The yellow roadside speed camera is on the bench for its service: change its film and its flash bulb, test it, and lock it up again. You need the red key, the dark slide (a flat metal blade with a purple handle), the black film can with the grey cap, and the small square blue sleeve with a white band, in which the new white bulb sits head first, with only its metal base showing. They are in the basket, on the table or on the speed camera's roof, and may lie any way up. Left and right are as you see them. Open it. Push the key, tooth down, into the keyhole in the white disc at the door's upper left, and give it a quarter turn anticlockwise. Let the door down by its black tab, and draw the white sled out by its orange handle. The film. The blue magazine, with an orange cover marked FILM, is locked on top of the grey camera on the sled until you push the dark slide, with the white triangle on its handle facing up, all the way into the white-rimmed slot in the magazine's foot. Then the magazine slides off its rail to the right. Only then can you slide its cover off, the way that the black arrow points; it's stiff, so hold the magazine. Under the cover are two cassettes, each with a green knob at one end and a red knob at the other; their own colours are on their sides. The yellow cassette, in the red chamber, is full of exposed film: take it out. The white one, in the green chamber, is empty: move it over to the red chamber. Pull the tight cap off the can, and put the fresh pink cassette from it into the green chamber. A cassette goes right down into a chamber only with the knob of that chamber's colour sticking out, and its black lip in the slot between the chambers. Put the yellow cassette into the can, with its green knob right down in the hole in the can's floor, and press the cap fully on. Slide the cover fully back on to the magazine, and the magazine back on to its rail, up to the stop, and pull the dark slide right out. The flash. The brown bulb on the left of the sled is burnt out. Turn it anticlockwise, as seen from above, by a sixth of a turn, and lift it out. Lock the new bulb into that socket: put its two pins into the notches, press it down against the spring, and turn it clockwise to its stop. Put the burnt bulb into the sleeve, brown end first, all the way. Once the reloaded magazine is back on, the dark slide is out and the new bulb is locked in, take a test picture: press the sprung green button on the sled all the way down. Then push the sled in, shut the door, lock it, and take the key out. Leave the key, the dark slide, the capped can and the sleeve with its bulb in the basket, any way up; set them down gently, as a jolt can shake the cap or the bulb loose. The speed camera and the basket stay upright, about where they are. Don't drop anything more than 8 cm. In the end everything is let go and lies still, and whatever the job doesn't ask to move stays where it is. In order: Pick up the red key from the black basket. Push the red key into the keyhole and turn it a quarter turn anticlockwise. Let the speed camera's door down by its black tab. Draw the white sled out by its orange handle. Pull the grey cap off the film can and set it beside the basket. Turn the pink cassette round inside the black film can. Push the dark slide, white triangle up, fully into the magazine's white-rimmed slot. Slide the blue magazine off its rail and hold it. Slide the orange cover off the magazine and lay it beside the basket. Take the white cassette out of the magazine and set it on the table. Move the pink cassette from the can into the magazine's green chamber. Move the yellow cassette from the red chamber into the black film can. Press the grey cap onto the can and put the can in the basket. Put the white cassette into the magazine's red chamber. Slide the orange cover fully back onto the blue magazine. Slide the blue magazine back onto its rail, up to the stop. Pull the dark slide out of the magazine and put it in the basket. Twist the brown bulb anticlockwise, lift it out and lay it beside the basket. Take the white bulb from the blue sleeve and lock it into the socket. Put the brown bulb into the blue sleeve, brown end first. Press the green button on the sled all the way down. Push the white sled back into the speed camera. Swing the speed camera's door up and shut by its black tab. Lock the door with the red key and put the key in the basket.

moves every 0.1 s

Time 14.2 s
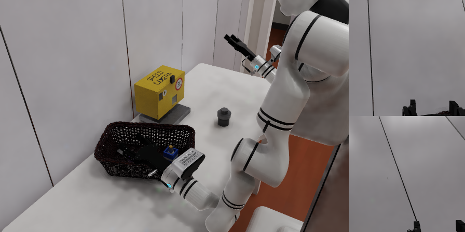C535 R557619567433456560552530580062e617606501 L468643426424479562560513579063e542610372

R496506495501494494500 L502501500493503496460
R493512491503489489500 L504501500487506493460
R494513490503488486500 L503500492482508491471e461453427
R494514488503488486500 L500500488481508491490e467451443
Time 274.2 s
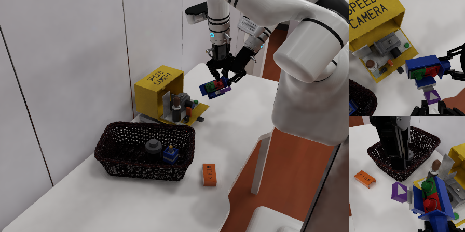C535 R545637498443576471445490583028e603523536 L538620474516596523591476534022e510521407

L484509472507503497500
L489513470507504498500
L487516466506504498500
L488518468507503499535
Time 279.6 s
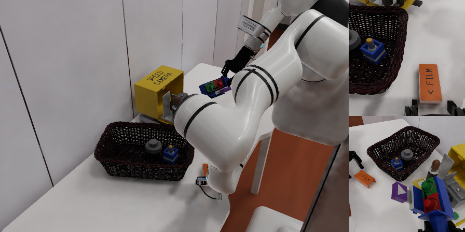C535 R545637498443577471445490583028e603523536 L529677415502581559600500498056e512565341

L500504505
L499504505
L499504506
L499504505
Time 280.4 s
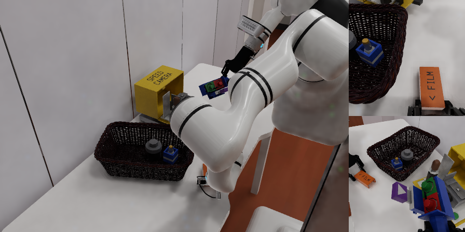C535 R545637498443577471445490583028e603523536 L529680418502581559600500498044e510569344

L499500500500499500460
L500500500500499500462
L500500500500500500462
L500500500500500500462
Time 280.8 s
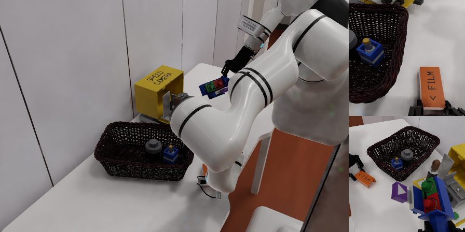C535 R545637498443577471445490583028e603523536 L529680418501581559600499498039e510569344

hold
hold
hold
hold
L500486500
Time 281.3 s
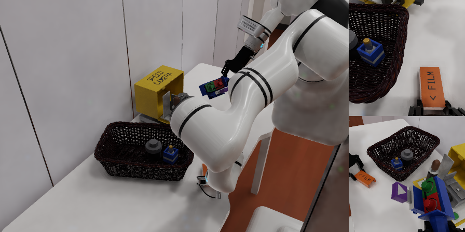C535 R545637498443577471445490583028e603523536 L529679418502581559600499498039e510567344

L500472501500501500490
L493462512502508503490
L489459521503515506490
L488460527504517508490
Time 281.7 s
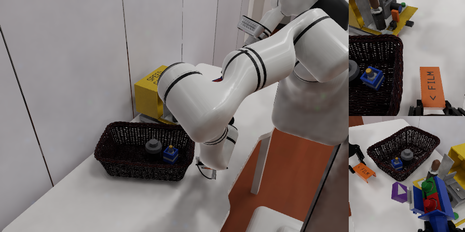C535 R545637498443577471445490583028e603523536 L528666423506580560599502488039e506557347

L488463527505517509490
L487466526505516510490
L487469524505516511490
L487473525506515511490
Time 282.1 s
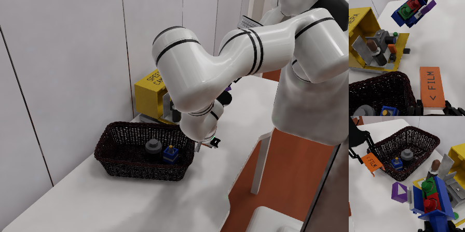C535 R545637498443577471445490583028e603523536 L524652434510576564592517466039e503546351

L487476522506514511490
L485481520506513512490
L485485518507513512490
L486488519507512511490e514533477
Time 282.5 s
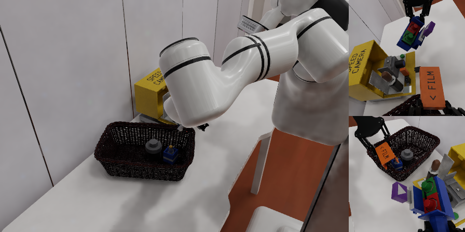C535 R545637498443577471445490583028e603523536 L516641446510569571576541450039e506550345

L489494515506511509490
L491494519508512510490
L492493523509510508490
L494493526509510508490e503531507
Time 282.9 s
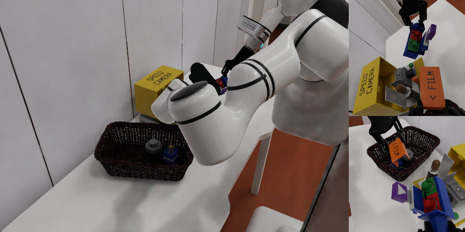C535 R545637498443577471445490583028e603523536 L510637455512563577558559444039e510563342

L493493528509510508490
L498496517506506504490
L500498516505505503490
L498498518506507505490
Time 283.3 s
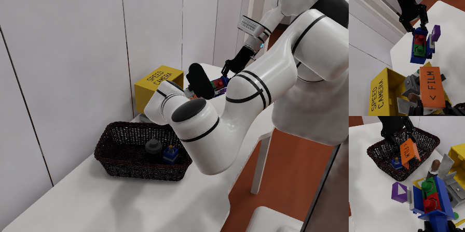C535 R545637498443577471445490583028e603523536 L508636462514556581546569444039e511572346

L496496519507506504490
L500498514505504502490
L504499511503503501490
L505499509502502501490
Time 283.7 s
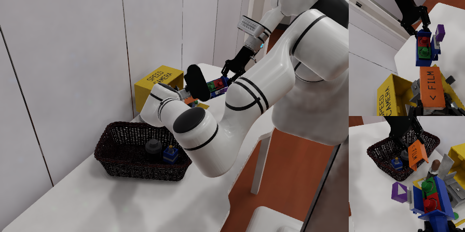C535 R545637498443577471445490583028e603523536 L508635468517552584541574446039e511578350

L504498509502502501490
L503499508
L503499507501501502490
L503499507501501502490
